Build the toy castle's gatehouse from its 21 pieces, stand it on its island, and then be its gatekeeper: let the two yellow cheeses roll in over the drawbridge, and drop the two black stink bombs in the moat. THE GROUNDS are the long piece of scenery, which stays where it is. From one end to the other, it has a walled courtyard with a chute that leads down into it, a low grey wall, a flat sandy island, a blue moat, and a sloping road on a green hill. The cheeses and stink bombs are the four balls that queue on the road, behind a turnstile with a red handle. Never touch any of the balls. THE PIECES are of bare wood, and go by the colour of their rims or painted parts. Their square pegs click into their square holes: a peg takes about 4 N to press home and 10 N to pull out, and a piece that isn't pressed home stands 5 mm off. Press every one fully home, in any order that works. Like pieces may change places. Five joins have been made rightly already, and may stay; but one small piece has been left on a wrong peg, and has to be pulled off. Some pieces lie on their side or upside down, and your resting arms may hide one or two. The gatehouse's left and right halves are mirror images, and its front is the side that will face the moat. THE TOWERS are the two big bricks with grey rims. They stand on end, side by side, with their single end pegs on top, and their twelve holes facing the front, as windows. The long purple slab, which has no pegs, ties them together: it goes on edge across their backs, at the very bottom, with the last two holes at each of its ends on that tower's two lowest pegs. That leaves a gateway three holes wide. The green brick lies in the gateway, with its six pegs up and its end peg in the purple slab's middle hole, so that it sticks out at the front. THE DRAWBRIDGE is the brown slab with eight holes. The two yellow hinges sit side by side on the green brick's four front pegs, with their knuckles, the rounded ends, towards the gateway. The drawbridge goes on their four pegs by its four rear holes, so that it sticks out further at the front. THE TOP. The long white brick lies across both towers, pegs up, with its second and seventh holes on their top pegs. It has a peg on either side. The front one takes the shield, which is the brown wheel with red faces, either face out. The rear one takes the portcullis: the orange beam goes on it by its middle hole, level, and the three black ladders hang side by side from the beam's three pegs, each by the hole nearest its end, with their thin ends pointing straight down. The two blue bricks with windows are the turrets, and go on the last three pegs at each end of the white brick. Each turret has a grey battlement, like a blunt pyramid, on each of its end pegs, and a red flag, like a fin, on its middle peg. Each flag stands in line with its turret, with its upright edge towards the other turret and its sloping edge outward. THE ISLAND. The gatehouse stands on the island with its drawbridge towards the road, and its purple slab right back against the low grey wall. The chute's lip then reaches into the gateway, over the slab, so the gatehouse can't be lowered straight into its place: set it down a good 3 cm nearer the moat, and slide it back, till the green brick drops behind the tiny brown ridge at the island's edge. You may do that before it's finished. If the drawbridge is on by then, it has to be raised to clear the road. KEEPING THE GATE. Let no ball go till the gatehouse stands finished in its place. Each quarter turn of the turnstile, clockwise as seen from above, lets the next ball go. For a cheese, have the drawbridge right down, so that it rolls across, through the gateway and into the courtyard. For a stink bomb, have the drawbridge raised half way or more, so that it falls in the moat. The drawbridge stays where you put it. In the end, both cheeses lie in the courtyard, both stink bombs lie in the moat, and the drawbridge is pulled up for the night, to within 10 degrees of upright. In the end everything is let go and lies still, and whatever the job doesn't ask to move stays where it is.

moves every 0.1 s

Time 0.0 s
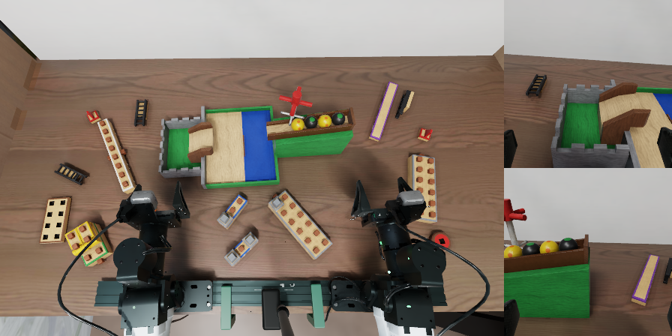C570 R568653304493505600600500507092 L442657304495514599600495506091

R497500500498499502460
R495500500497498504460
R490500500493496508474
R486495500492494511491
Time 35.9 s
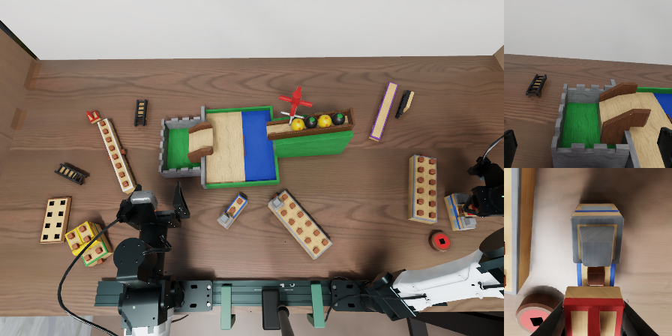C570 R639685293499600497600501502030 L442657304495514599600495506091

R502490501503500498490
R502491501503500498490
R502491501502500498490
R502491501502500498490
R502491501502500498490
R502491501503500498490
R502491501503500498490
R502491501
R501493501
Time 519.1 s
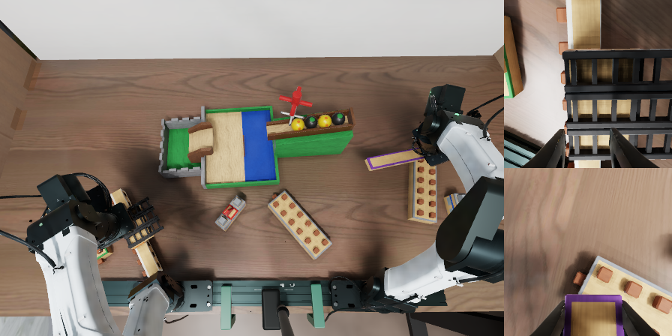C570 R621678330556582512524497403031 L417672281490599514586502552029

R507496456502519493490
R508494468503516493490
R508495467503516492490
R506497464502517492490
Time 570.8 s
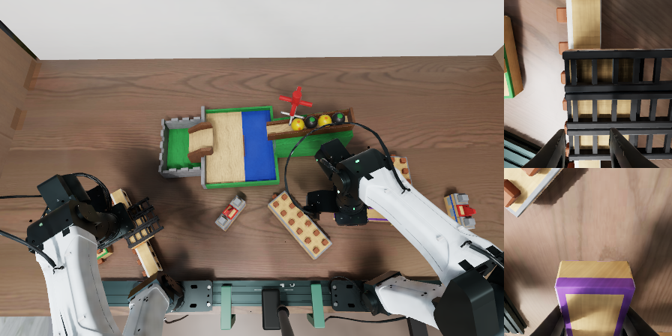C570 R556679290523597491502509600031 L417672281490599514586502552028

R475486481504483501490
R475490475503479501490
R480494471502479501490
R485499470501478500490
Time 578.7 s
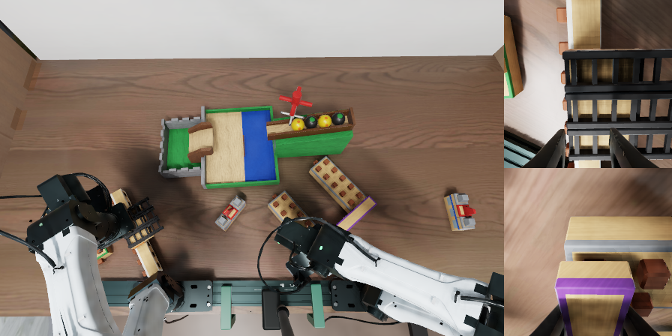C570 R542691272522596517436501577031 L417672281490599514586502552028

R501502499
R501504499
R501505499
R501505499499500499490
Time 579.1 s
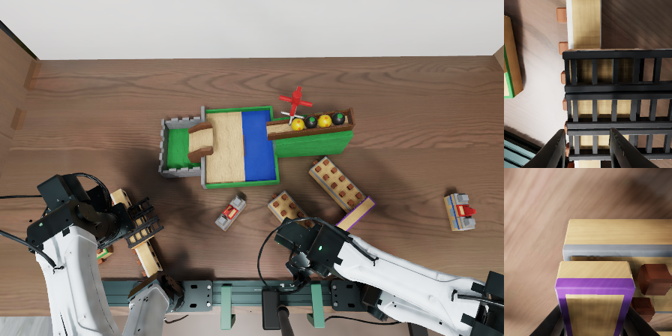C570 R542692272522596517436501577031 L417672281490599514586502552028

R501503499
R501502499
R501502499
R501502499
R501502499
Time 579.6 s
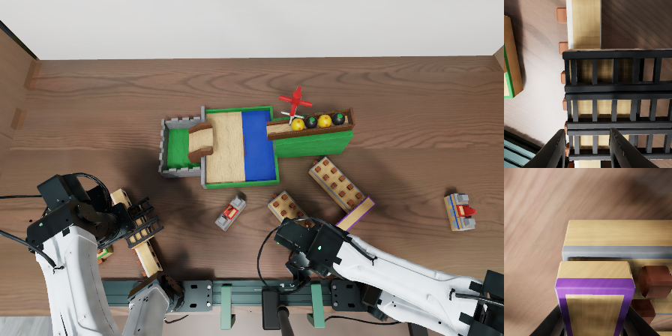C570 R542693272522596517436501577031 L417672281490599514586502552028

R501501499
R501501499
R501501499
R501501499
R501501499
R501505499
R500508500
R501511499
R501511498499501500490
R502511496
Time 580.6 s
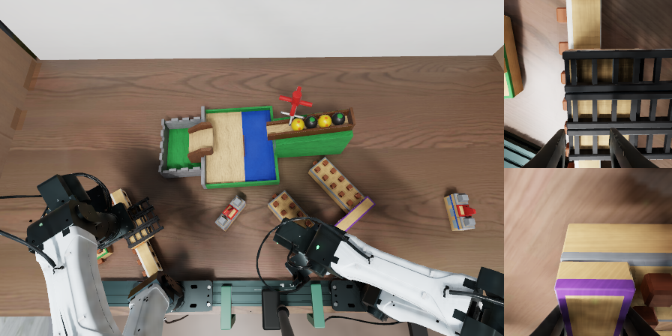C570 R542694272523596517436501577031 L417672281490599514586502552028

R502512496
R502512496
R502512496497501500490
R502511496497501501490
R501511496
R501507497498501501490
R501503497499500501490
R500501498
R500499499
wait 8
R498499499
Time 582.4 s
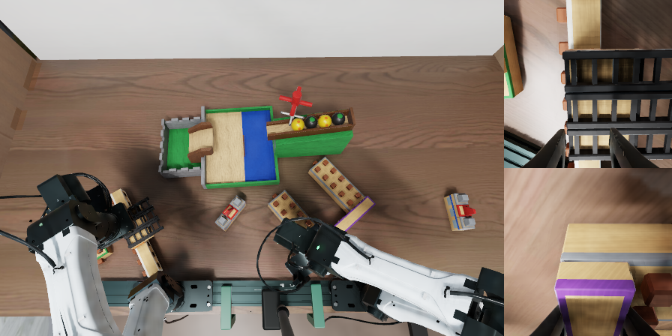C570 R542694272522596518436501577031 L417672281490599514586502552028

R498499499
R498499499
R498499499
R498499499
R498499499
R498499499
R498499499
R498500499
R498500499
R498500499
R498500499
R498500499
R498500499
R498500499
R498500499
R499499499
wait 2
R498500499500500501514
R498499499500500501507
R499500499
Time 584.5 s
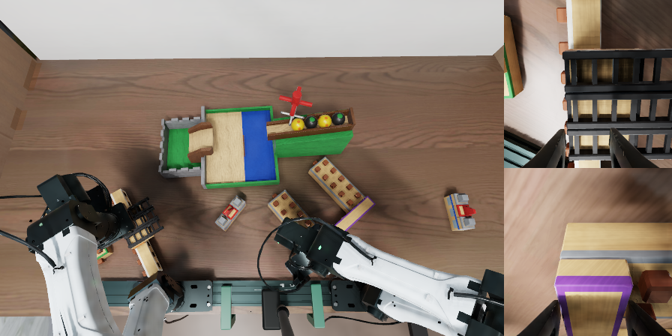C570 R542693272521596518436500577039 L417672281490599514586502552028

hold
hold
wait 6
R499493498 L504498507500500498500
R497485497 L508496514501500497500
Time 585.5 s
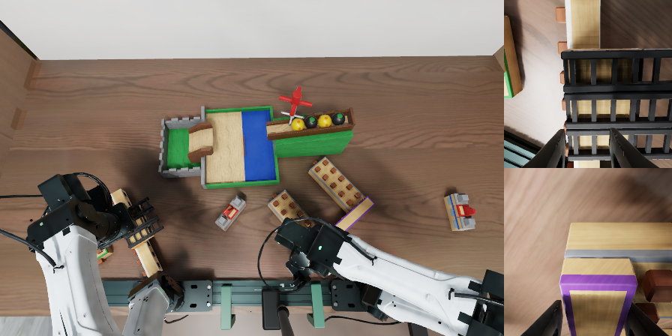C570 R543693272523596517436501577038 L418672281491599513586501551028

R493471500501501501500 L516493525501499495540
R488460504502503504500 L521489534502498494540
R488466505502503505500 L518490528502497494539
R493469513503507508500 L521492527502495493522
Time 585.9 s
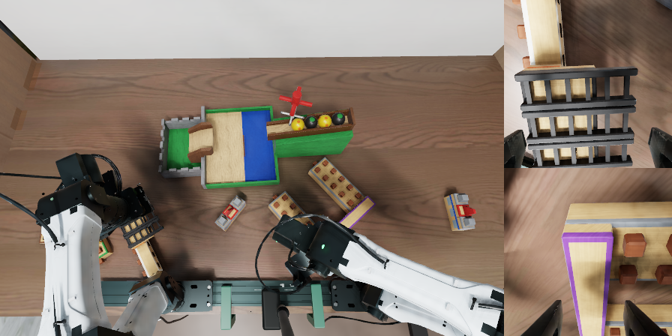C570 R541683272523596516438502579038 L424671289495599513587498550084

R503468519502511509500 L526492529501495493510
R506464525502513510500 L531492533501496492500
R510463526503511511500 L534492532500495491500
R514465525503509510500 L536493530499494491500
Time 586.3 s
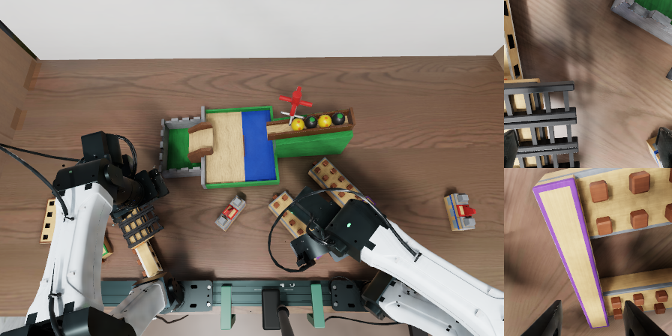C570 R545673279517598514453495588038 L433670299502599513586492550089

R518466523504509510500 L538494528498494491500
R510475516503504507500 L527495519499495494500
R514476513504504506500 L528496517499495494500
R520473513505506506500 L533496517498495494500
